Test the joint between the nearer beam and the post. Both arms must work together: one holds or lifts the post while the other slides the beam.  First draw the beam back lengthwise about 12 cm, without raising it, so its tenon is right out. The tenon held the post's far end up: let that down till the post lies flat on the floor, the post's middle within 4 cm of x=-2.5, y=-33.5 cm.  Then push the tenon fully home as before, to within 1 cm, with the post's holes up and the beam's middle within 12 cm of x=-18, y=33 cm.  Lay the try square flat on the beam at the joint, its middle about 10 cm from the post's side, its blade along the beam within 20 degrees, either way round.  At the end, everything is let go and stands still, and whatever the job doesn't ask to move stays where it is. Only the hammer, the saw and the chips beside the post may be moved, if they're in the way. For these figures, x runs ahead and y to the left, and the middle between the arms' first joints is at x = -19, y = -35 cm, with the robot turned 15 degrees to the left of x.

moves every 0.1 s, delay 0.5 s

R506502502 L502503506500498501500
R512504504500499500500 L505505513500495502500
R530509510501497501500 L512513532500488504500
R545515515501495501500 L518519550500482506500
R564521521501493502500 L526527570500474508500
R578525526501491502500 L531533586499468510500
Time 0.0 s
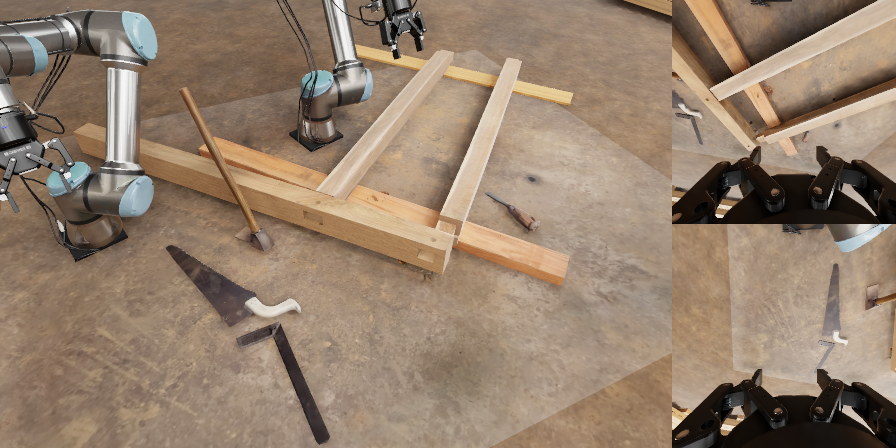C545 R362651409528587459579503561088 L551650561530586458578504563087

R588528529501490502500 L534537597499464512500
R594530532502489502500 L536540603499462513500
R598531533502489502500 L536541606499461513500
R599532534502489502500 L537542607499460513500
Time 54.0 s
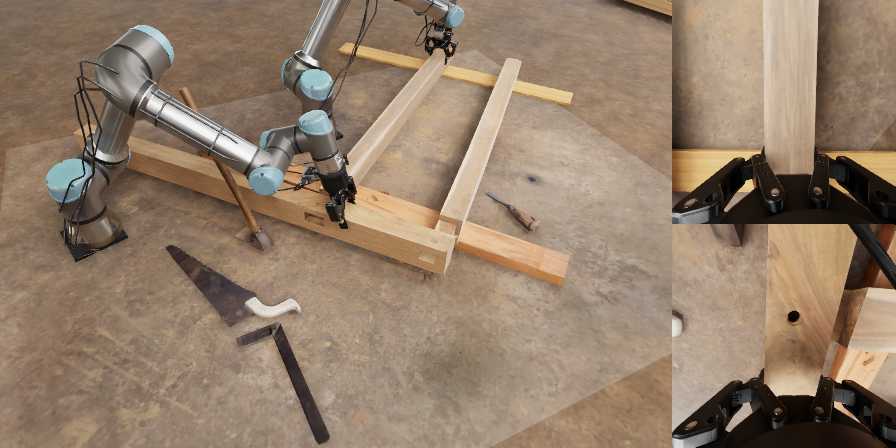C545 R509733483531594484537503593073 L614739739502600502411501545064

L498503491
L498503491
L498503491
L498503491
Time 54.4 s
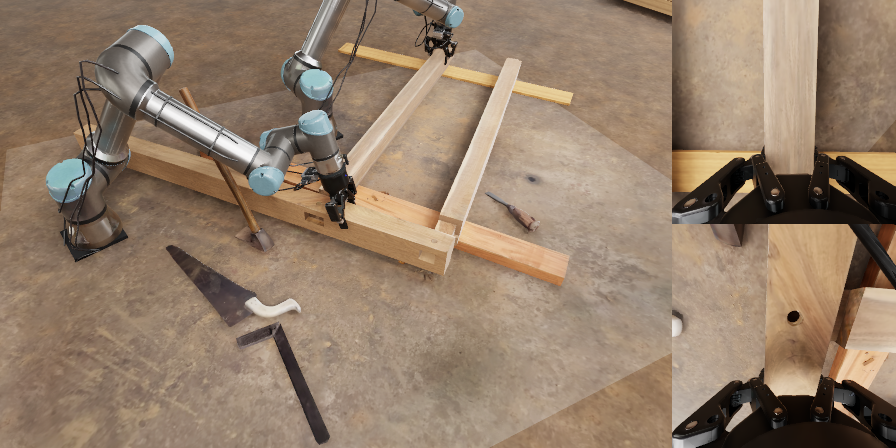C545 R509733483531594484537503593073 L613739739502600502411501545064

L498503491
L498503491
L498503491
L498503491
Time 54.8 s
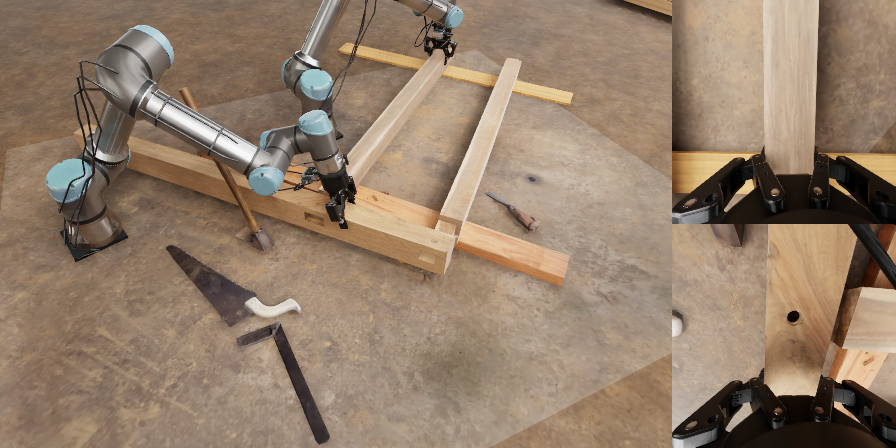C545 R509733483531594484537503593073 L613739738502600502411501545064

L498503491
L498503491
L498503491
L498503491
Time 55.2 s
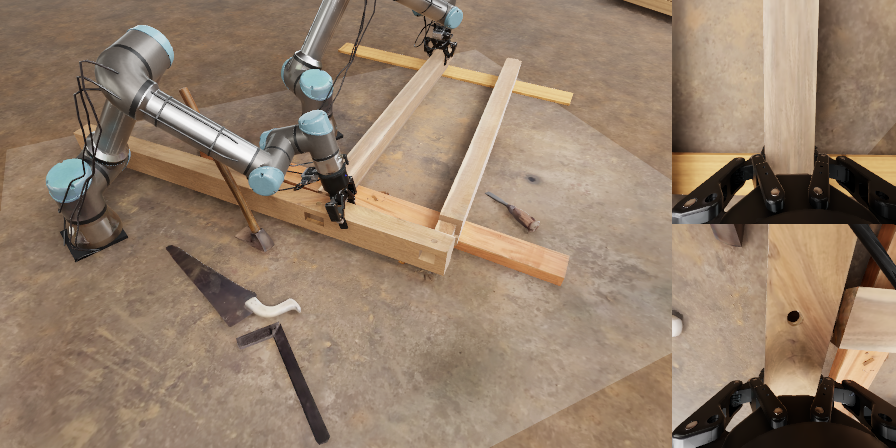C545 R509733483531594484537503593073 L613739737502600502411501545064

L498503492
L499503492
L499503493
L499503494
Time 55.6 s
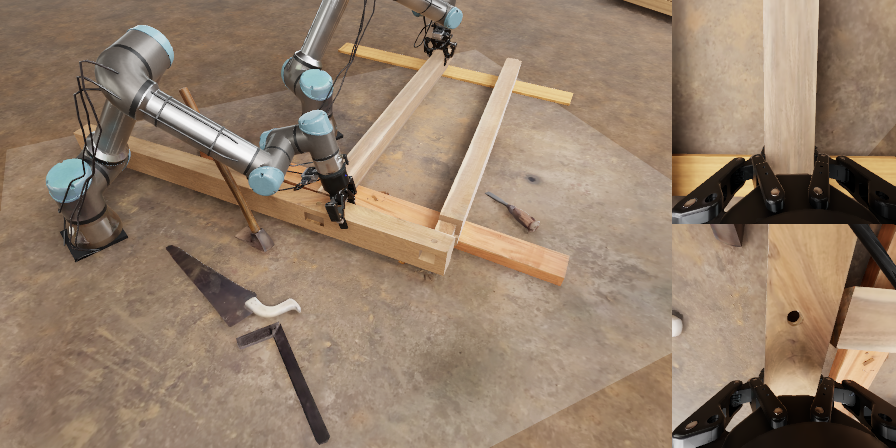C545 R509733483531594484537503593073 L612739736502600502411501545064

L499503494
L499503494
L499503494
L499503495
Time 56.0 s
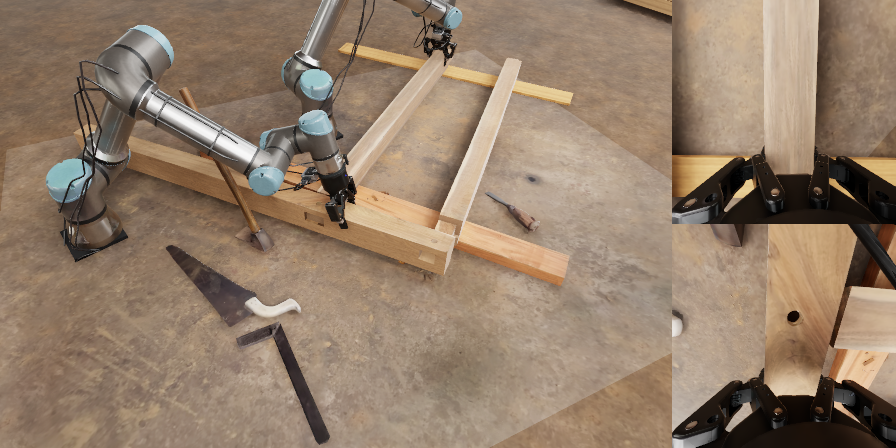C545 R509733483531594484537503593073 L612739735502600502411501545064

L500503495
L500503495
L500503495
L500503495
L500503495
L499503495
R500501500499500500515 L500504495499500501524
R500501500499500500515 L500505495499500501524
R500501500499500500515 L500504495499500501524
R500500499500500500515 L500503496499500500524
R500493499500500500515 L499498496499500500524
R499486498 L499493497499501500509
R499465497 L499483497
R499446496 L498475497
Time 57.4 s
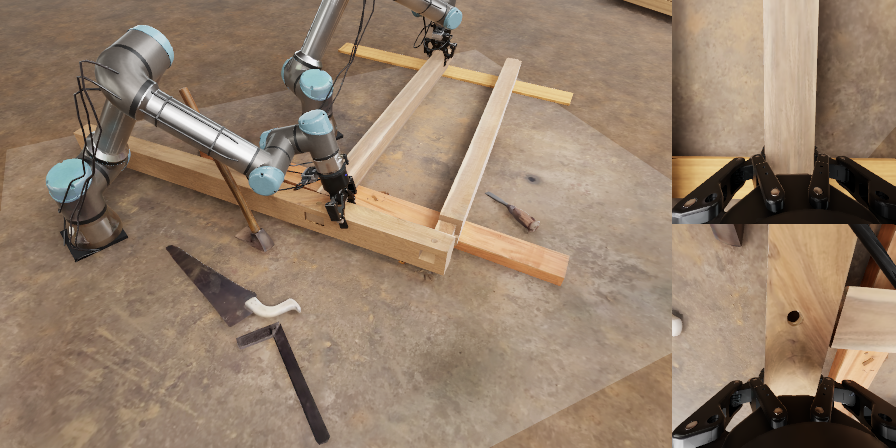C545 R509733483531594484537504593073 L612739735502600502411501545064

R490437475501503501500 L499463498
R482433454501505502500 L499455498
R470451428504511504500 L499449498
R461469409506517507500 L499445498
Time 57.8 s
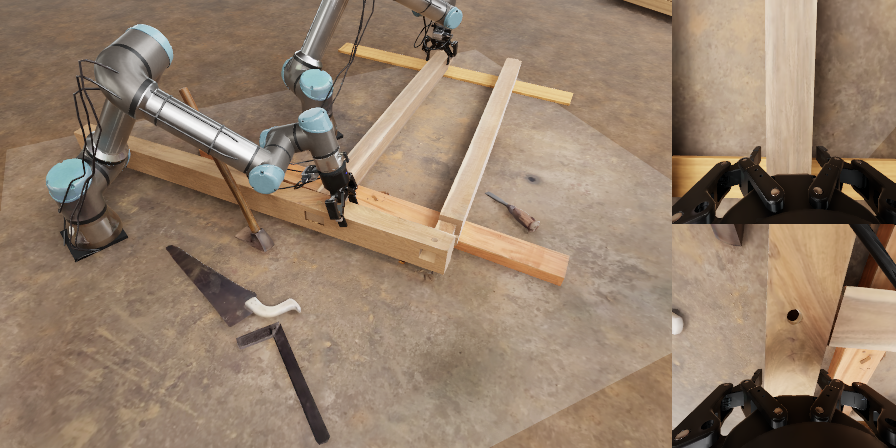C545 R509731484531594484537503593088 L612738735502600502411501545087

R455491398508523509500 L499448498
R452508392510526510500 L499451498
R451524391510528511500 L499460498
R451534391511529511500 L499468498
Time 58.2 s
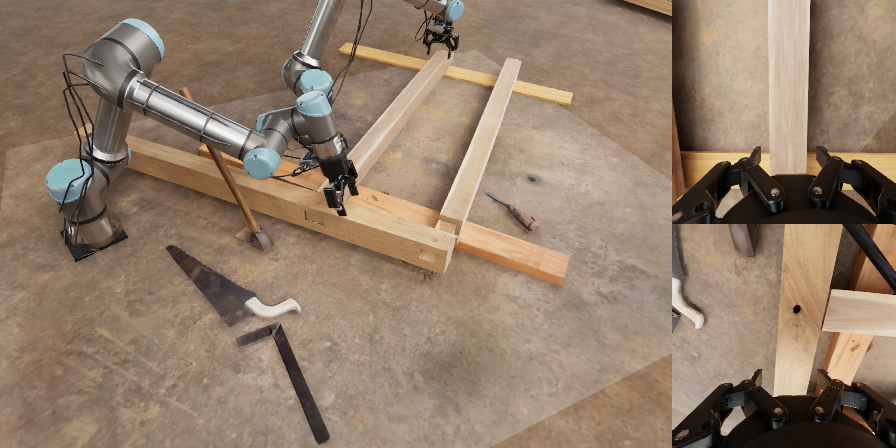C545 R507715477530594484539503592088 L612728735502600502411501546087

R451544393511529511500 L499479498
R451553395511530511500 L499488498
R452558397511530511500 L499495498
R452562399511530511500 L499499498
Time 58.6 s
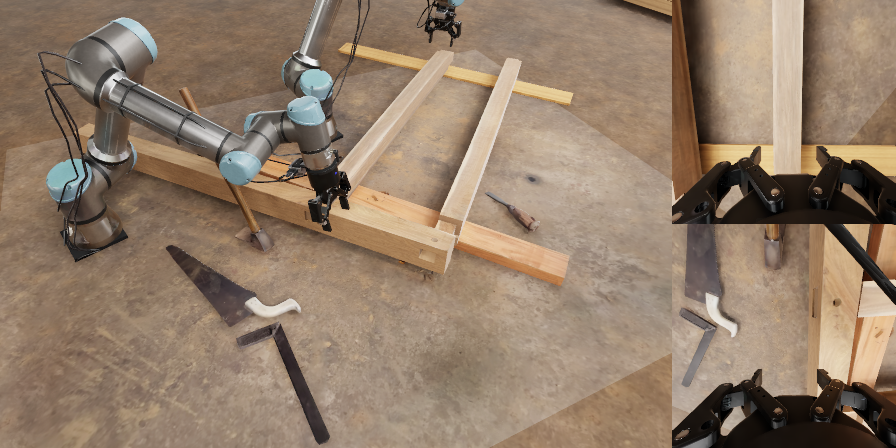C545 R497713453521597486555500584088 L612715735502600502411501546087

R455562404511528511500 L499501498
R456561409510527511500 L500502499
R462554421508520508500 L500503499
R466548431506514506500 L500502500
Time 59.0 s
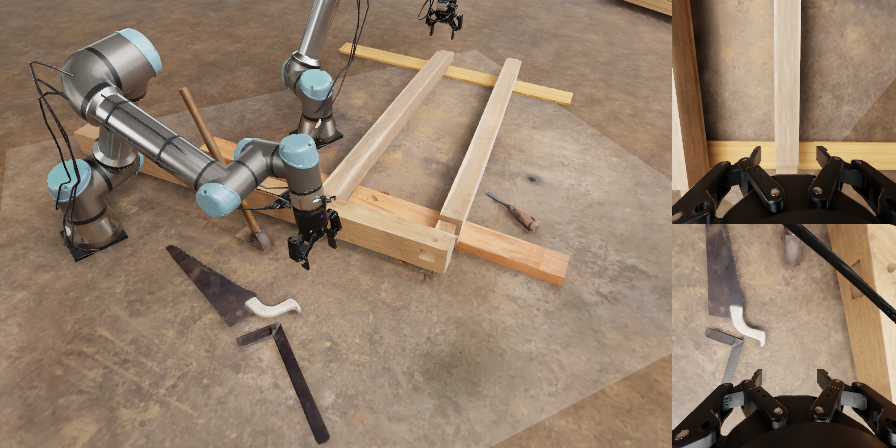C545 R486722428510599490573499568088 L612710734502600502411501546087

R473538448504508504500 L500502500
R479529461502504502500 L500502500
R486520475 L500502500
R491514484
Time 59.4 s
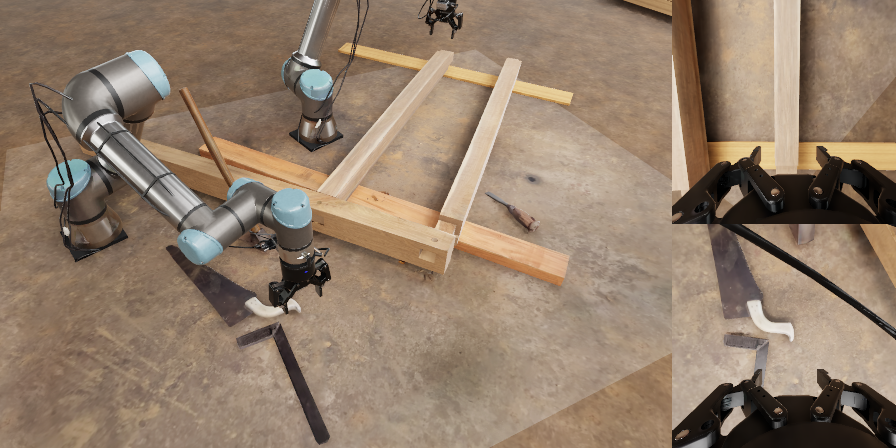C545 R476736405501600497587501550088 L612710734502600501411501546087

R494509491
R495507495
R496506497
R496505498
